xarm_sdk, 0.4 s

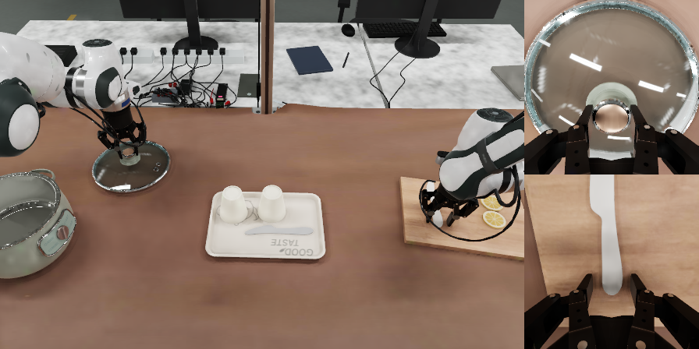R 478 -458 27, 1 2 -100, -19 -98 -2, 50. L 693 425 61, -2 1 -100, 38 -93 -2, 41. Camera -208 6 874, 71 1 -71, 2 -100 0
right.set_servo_cartesian([478.2, -457.8, 26.9, -179.0, -0.2, -10.8])
right.set_gripper_position(482)
left.set_servo_cartesian([692.8, 424.8, 61.2, -179.1, 1.0, 22.1])
left.set_gripper_position(397)

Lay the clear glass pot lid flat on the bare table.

right.set_servo_cartesian([484.8, -460.7, 22.4, -180.0, 0.1, -9.8])
right.set_gripper_position(101)
left.set_servo_cartesian([698.1, 422.0, 53.5, -180.0, 0.1, 22.1])
left.set_gripper_position(754)
